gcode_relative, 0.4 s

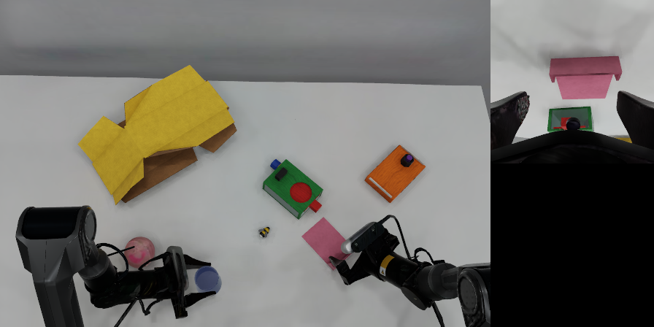R 290 -198 54, 49 38 -78, -62 79 0, 91. L 215 121 47, 18 -84 -51, 98 22 0, 55. Camera 37 43 1065, 41 0 -91, 2 -100 1

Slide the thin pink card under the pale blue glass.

T1 G91 G1 X-2.7 Y1.2 Z-0.4 A0.0 B-0.5 C1.4 S91.7
T2 G91 G1 X0.0 Y0.0 Z0.0 A0.0 B0.0 C0.0 S13.5
